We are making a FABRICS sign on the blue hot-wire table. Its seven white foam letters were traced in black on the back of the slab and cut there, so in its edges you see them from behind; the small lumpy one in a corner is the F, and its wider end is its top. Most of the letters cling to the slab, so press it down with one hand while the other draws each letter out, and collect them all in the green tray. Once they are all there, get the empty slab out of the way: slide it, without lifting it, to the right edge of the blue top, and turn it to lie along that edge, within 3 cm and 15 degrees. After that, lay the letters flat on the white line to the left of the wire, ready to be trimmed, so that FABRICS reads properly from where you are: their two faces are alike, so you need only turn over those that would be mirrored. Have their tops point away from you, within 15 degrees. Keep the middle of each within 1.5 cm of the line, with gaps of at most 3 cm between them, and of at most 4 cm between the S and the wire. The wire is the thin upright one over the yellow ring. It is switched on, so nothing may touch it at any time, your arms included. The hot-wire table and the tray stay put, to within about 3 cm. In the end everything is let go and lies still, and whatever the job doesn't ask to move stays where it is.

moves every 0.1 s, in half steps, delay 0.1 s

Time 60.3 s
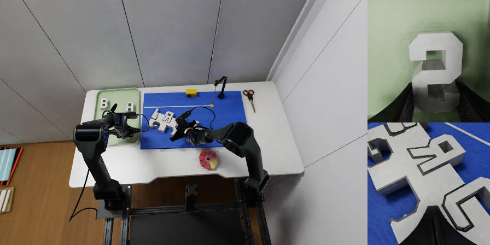C561 R496755382453567557577499564000 L429763374500600507600499504038

R556612439467500474500 L498502506
R554610439467498474500 L498502506
R554610439465498476500 L498500506
R556610439465500476500
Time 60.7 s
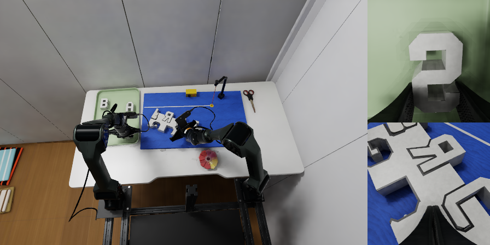C561 R496755382453567557577499564000 L429763374500600508600499504038

R556610439465500476500 L498500502500498500517
R556610439467498474500 L500500500500498500517
R556612439467498474500 L500500500500500500513
R556610439467498474500
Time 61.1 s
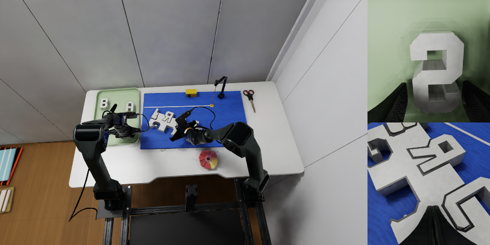C561 R496755382453567557577499564000 L429763374500600508600499505053

R556610439467500474500
R556610439467500474500
R554610437467498474500
R554610439467498476500
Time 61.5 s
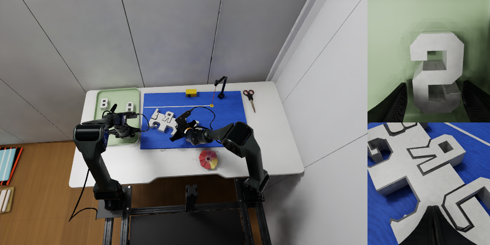C561 R496755382453567557577499564000 L429763374500600508600499505053

R556610439465498476500
R556610439465500476500
R556610439467500474500
R556610439467500474500
